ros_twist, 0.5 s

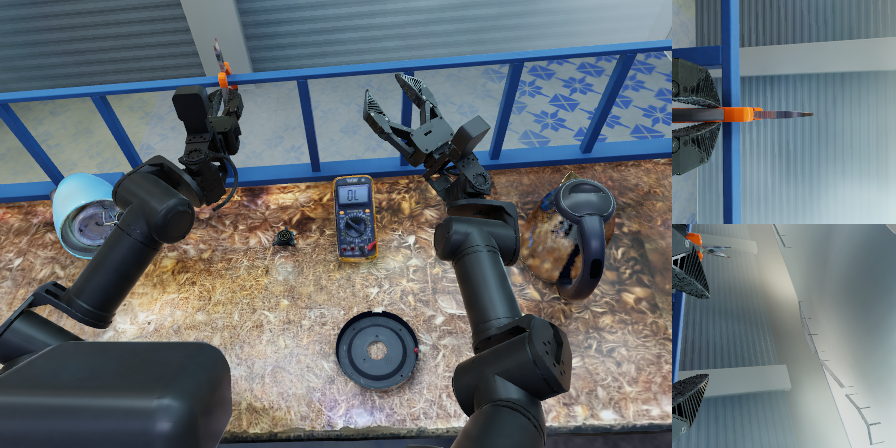R 731 -186 338, 69 59 42, 66 -75 -3, 69. L 775 125 291, 99 8 -7, 8 -100 0, 14. Camera 3 -193 852, 61 10 -78, 6 -99 -8

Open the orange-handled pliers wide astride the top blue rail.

right_twist: {linear: {x: 0.000, y: 0.000, z: 0.000}, angular: {x: 0.00, y: 0.00, z: 0.00}}
right_gripper: {position: 0.070}
left_twist: {linear: {x: -0.001, y: -0.002, z: -0.002}, angular: {x: 0.01, y: -0.01, z: 0.00}}
left_gripper: {position: 0.072}
